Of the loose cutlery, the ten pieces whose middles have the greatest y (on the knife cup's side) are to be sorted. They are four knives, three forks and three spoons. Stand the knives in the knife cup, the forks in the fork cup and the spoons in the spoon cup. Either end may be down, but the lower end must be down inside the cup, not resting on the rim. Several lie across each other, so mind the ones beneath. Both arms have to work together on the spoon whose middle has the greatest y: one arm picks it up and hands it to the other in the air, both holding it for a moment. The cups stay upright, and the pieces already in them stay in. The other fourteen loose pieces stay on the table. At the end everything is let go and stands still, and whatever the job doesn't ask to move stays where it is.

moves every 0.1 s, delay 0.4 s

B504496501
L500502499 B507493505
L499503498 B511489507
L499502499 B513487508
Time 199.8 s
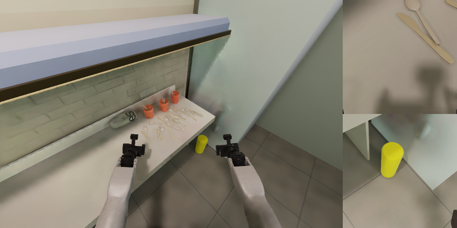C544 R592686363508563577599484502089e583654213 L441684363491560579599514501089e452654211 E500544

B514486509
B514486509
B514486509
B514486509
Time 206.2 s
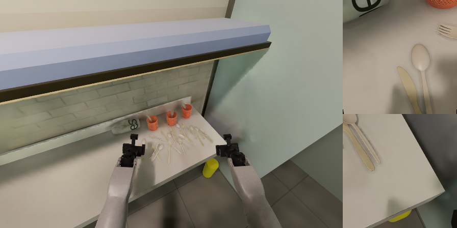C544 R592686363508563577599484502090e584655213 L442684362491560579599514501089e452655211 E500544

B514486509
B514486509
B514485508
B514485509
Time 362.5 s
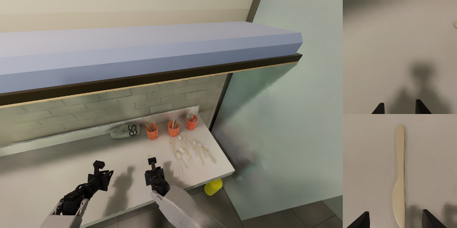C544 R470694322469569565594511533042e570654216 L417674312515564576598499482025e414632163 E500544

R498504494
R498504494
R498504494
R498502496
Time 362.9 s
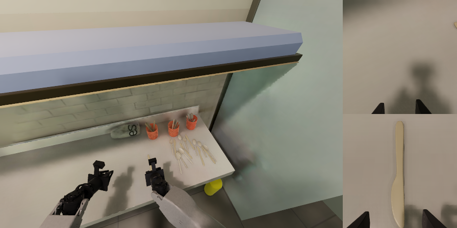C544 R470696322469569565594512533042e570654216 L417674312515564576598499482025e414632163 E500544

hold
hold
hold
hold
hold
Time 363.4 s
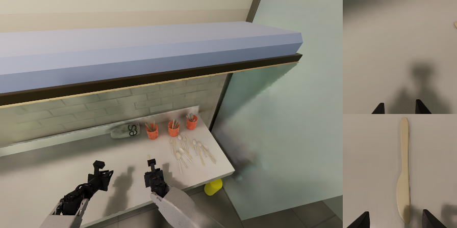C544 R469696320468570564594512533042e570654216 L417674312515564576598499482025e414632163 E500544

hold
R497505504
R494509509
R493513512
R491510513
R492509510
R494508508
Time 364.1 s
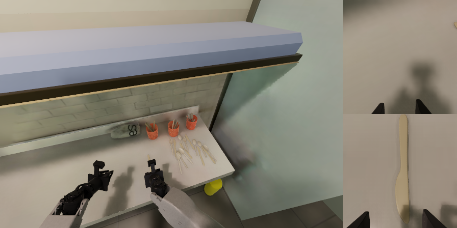C544 R470698320469571564594512533042e570654217 L417674312515564576598499482025e414632163 E500544

R495505505
R496503504
R497504502
R498506502
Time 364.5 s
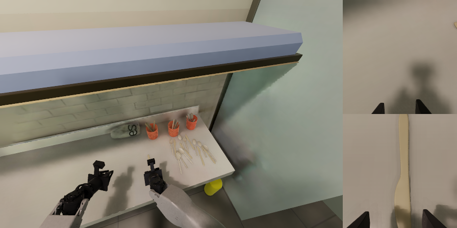C544 R467704324469571563594512532042e567654220 L417674312515564576598499482025e414632163 E500544

R499506502
R498505503
R497502503
R497500502
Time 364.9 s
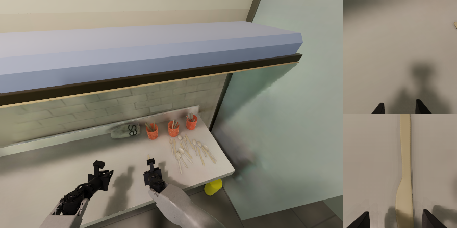C544 R466706325469571563594512532042e566654221 L417674312515564576598499482025e414632163 E500544

R498498501
R499498501
R499498501
R499498501
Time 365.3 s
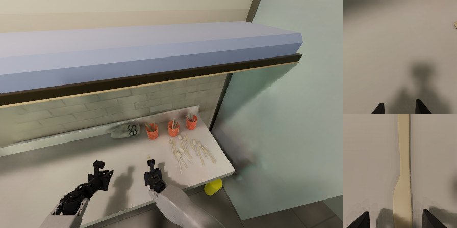C544 R466709325469571563594512532042e566654222 L417674312515564576598499482025e414632163 E500544

R499498501
hold
R500502501
R500504501
R500506500
R499507500
R499506499
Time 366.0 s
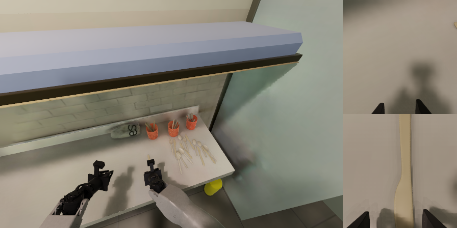C544 R466708325469571563594512533042e565654222 L417674312515564576598499482025e414632163 E500544

R499505500
R500504500
R500505500
R501505500
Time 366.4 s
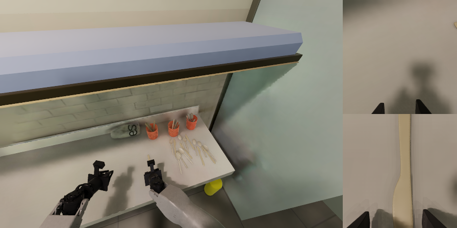C544 R466711326469571563594512533042e565653222 L417674312515564576598499482025e414632163 E500544

R501505499
R502505499499500500460
R502505499499500500460
R501504499499500500473
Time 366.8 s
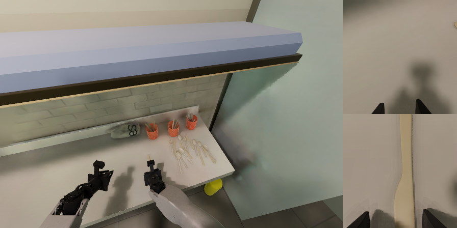C544 R466711326468570564594512533042e565653222 L417674312515564576598499482025e414632163 E500544

R500503498499500500486
R500502499500500500486
R501502499500500500486
R500502499
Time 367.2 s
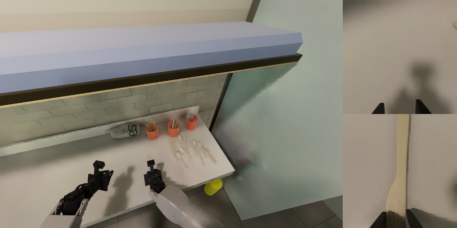C544 R466711326468570564594512533015e565653223 L417674312515564576598499482025e414632163 E500544

hold
hold
hold
R500491499500500500506
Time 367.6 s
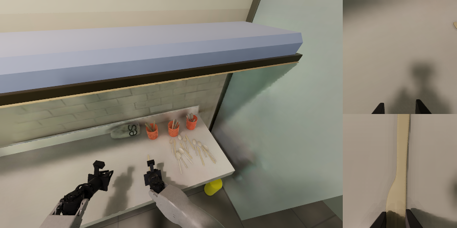C544 R465711326468569565594512533015e565653223 L417674312515564576598499482025e414632163 E500544

R501481499
R501464501502496498500
R502450506506493496500
R504455510510489494500
R504462514512487492500
R506469516513486491500
R507470517513487492500
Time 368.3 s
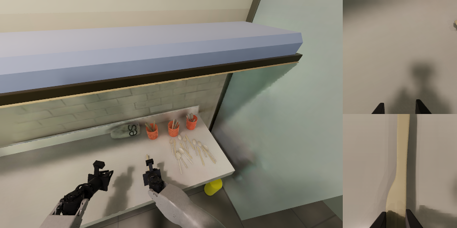C544 R465704324467571562592511537016e567653223 L417674312515564576598499482025e414632163 E500544

R506470518513487492500
R505468519513487491500
R504469519513487491500
R504469521514487492500
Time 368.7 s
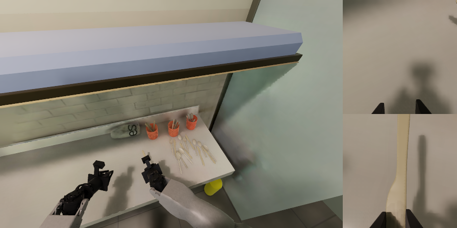C544 R465692327462566565584496554016e576652231 L417674312515564576598499482025e414632163 E500544

R505470522514487491500
R505471522514488491500
R504469524514489491500
R503470523514488491500
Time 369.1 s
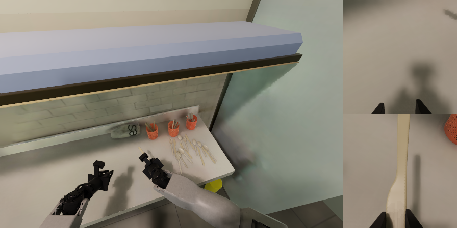C544 R465684331457561567571477567016e585647244 L417674312515564576598499482025e414632163 E500544

R503471523514488490500
R504471525514489490500
R504471527514490489500
R502472526514489489500
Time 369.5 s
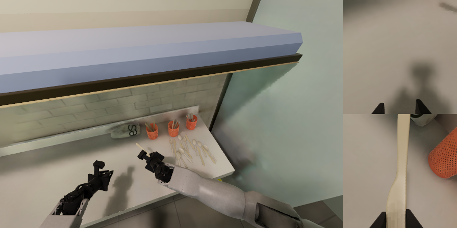C544 R466676338452556568554457573016e592640257 L417674312515564576598499482025e414632163 E500544

R502473526514489489500
R503473527513490489500
R503474529513491488500
R502475529513490488500
